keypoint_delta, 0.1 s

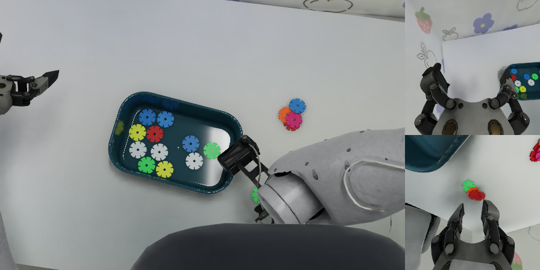R 137 953 69, 0 100 4, 77 -3 64, 40. L -304 802 286, 25 57 78, 95 2 -32, 121. Camera 1020, 0 98 19, 100 0 0

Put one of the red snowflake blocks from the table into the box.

R503514498503500499501500500
